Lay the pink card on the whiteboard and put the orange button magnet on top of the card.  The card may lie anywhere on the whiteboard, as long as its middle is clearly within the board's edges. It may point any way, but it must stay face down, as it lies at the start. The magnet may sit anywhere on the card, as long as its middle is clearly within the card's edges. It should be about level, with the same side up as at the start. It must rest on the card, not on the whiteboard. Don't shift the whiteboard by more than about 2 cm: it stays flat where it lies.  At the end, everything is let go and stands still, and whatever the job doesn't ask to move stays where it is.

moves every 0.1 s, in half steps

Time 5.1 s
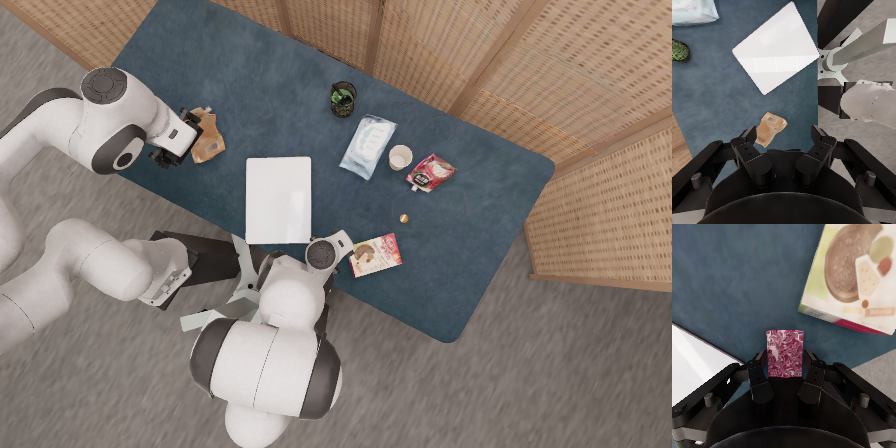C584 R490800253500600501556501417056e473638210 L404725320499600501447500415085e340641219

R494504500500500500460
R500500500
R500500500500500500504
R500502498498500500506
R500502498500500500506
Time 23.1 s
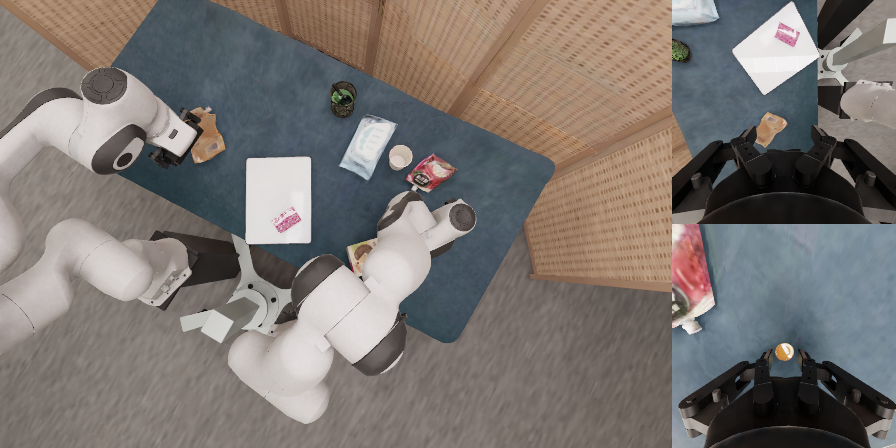C584 R573799275499600500556500417039e503657227 L404725320499600501447501415085e340641219

R506506504500500500495
R504508506500500500492
R501508508500498500495
R501508508500498500466
R497508510500498500470
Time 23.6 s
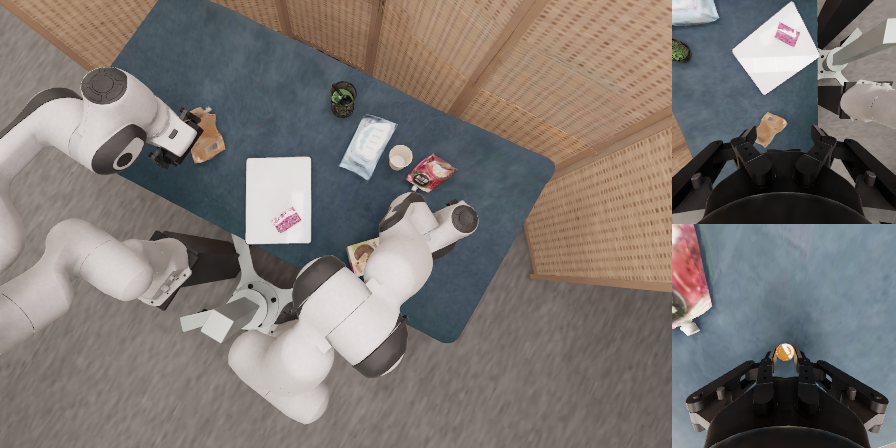C584 R574798275499600500556500417028e504657227 L404725320499600501447501415085e340641219

R497508512500498498472
R495508508498498500473
R496508504498500500473
R496508502
R496508500
R496508500
R496508500
R496508500
R494492500
R494476500
R468444501
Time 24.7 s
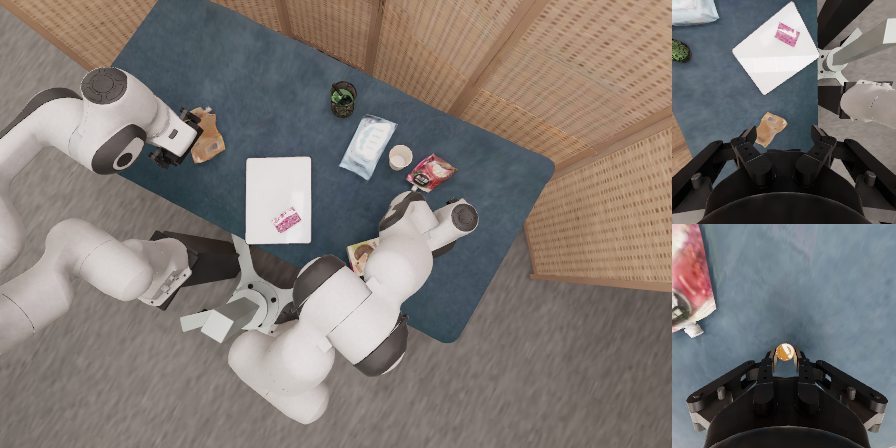C584 R574798276500600501556501417027e503656226 L404725320499600501447501415085e340641219

R442412501
R388398499
R340396491
R305412483
R287428475
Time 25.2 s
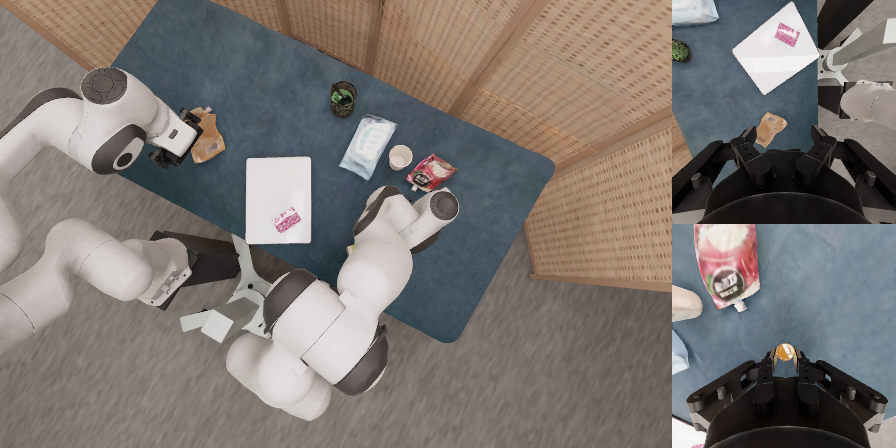C584 R556786282500600501558500418027e492647221 L404725320499600501447501415085e340641219

R284446469
R288458467
R294468470
R298474472
R301478474
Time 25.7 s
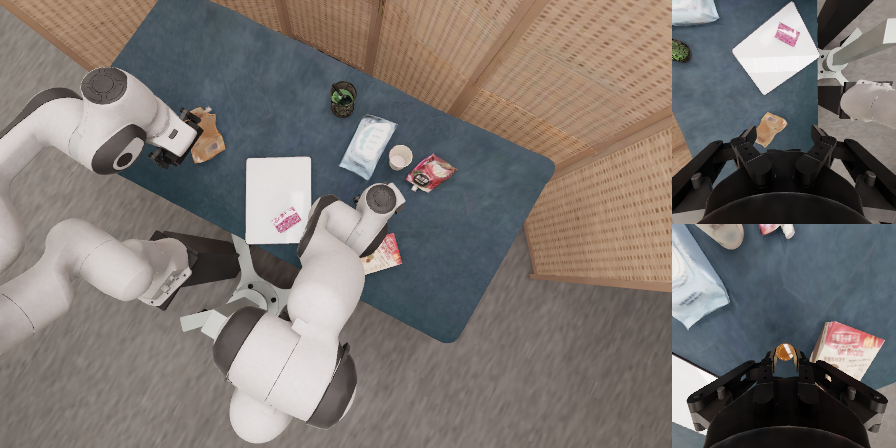C584 R518782282498600499558500418027e479639210 L404725320499600501447501415085e340641219

R303482474
R307488475
R311492475
R317500476
R325506478
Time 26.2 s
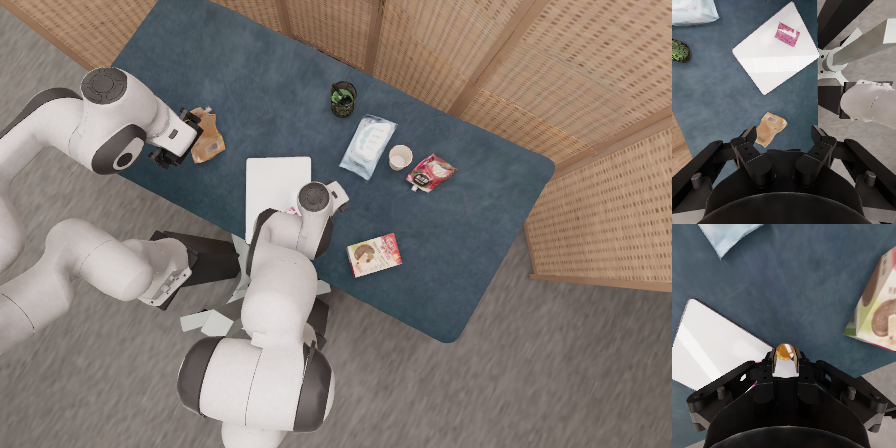C584 R481783283498600499558500418027e470637206 L404725320499600501447501415085e340641219

R345514478
R365522479
R401536482500504496490
R431548485
R465552485
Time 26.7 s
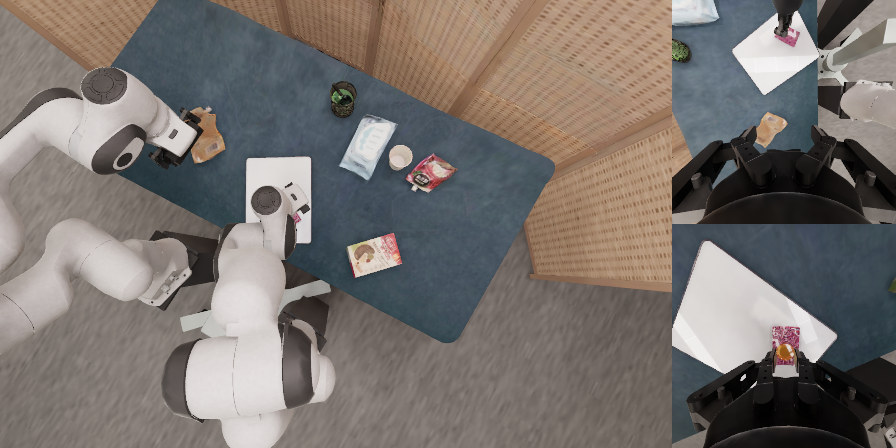C584 R457788282499600500558501419027e465638209 L404725320499600501447501415085e340641219

R487550487
R499540488
R503530492
R504518494
R506508496
